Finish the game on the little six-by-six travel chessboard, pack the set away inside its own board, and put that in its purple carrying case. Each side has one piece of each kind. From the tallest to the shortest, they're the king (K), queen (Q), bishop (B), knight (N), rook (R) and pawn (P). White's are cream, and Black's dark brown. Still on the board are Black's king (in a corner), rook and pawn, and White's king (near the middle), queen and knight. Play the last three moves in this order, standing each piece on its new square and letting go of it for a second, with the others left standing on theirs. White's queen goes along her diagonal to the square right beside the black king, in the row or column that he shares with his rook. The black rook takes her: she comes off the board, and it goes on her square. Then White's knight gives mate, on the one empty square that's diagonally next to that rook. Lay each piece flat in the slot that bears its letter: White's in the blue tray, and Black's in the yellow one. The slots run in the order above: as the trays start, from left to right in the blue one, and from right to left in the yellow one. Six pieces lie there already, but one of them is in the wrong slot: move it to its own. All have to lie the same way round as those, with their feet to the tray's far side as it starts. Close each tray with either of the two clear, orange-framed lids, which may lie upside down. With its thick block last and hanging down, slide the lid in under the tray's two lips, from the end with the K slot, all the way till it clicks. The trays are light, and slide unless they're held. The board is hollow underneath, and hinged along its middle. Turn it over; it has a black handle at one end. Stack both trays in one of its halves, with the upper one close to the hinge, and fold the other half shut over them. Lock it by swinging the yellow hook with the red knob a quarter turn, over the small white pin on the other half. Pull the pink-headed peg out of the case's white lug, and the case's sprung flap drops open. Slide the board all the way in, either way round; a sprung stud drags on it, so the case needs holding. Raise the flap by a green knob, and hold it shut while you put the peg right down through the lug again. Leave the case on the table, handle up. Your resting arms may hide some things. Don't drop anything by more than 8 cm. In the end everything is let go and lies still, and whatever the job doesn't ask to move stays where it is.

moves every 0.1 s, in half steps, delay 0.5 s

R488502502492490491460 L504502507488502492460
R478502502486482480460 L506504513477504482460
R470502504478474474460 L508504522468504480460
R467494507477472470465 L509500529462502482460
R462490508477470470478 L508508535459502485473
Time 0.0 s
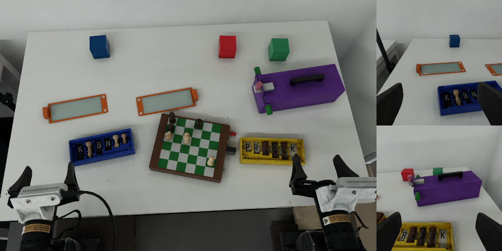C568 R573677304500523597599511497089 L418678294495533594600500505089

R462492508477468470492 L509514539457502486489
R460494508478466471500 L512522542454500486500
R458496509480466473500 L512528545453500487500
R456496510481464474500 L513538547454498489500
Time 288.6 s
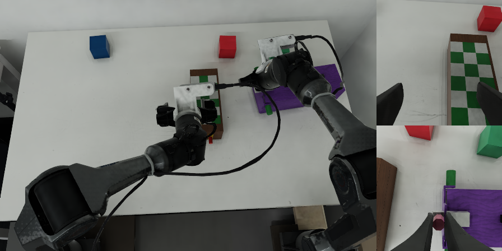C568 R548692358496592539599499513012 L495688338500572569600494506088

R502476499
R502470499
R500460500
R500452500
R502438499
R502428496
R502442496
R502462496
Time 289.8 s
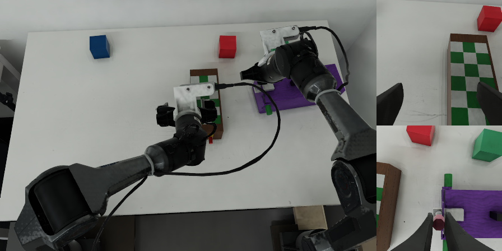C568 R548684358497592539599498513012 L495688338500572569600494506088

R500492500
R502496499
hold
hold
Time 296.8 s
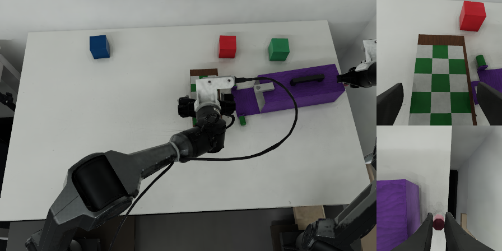C568 R616705366499590543600499505012 L509696346505572569600492501088

R492496496 L506528498
R493496498 L504518499
R493496498 L504512499
R495496497 L506510501
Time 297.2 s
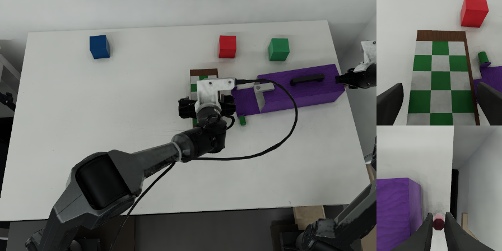C568 R615705366499591542600499505012 L509698347504573568600494501088

R495496497 L506510501
L504510499
L504508499
L503504500
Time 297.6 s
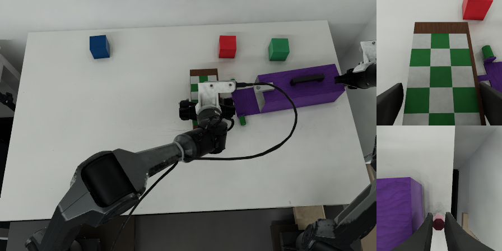C568 R614705366499591542600499505012 L509701346503574567600496500088

hold
hold
hold
hold
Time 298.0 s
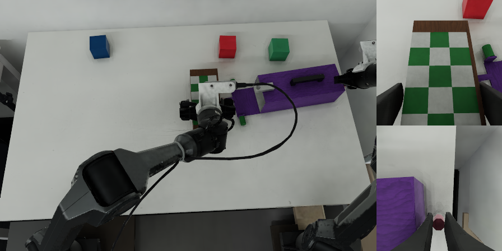C568 R614704365498590543600500504012 L509702346503575566600496500088

L500500500500500500460
L500500500500500500460
L499502498500500500460
L500500500500500500460
L500500500500500500460
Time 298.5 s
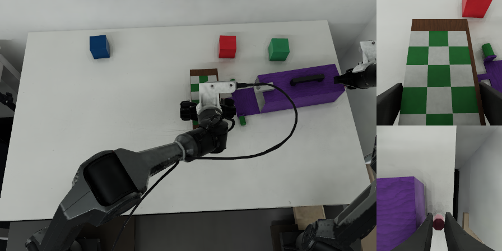C568 R614704365498590543600500504012 L509703346503575566600496500088

L499494498
L499486498
L499480498
L499474498
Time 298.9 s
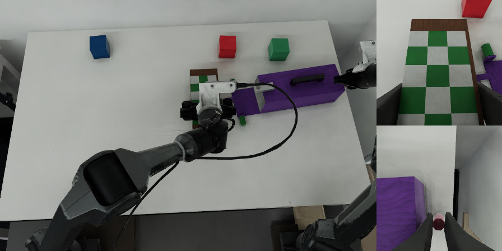C568 R614704365498590543600500504012 L509703346503575566600496500080

L499458498
L497442497
L496428498
L498418501
L503424503507500496490
L505432506509500495490
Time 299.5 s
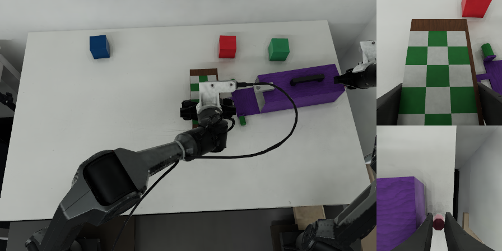C568 R614704365498590543600500504012 L509702346503576565600496500080

L506444508509500495490
L506450508509500495490
L508452506509502495490
L508454506509502495490
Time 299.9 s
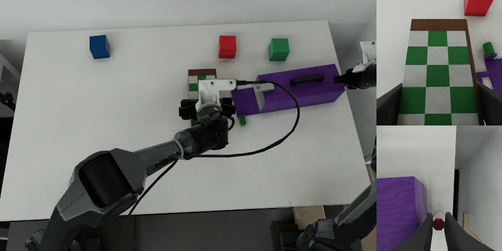C568 R614704365498590543600500504012 L508699345501578563600498501080

L505458506508502494490
L504470505506500498490
L503484503
L501496502
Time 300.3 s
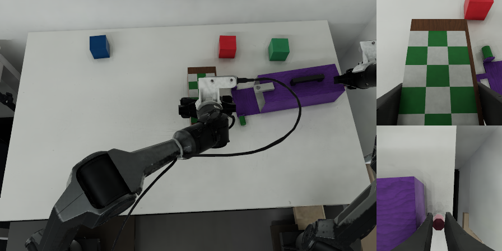C568 R614704365498590543600500504012 L508697345501578563600498501080

hold
hold
hold
hold
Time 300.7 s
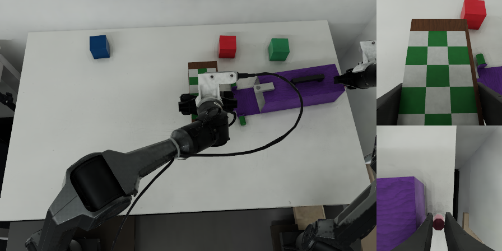C568 R614704365498590543600500504012 L509692346502576565600495502080

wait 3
L503504503500518500490
L505506503502534499490
L511504504502548499490
L512500508502552496490
L512496508503552495490
L512496505502552493490
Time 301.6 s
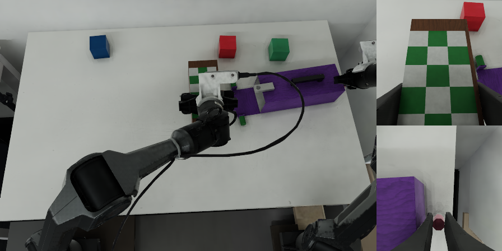C568 R614704365498590543600500504012 L509691346502575566600496501080

L515496503502552493490
L520496502501552492490
L523494499498550488490
L524494498496542485490
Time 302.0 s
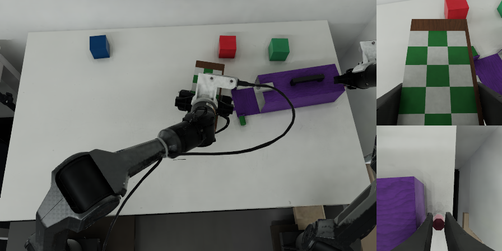C568 R614704365498590543600500504012 L509693347517576563597498477080

L527486501497534481490
L528480505501526479490
L530470514507520474490
L529464523509524474490
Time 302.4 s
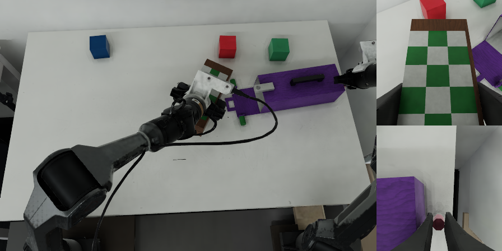C568 R614704365498590543600500504012 L508694349532576556586502449080

L523464530511528473490
L517468536511532475490
L512474537506532479490
L513482534503532482490
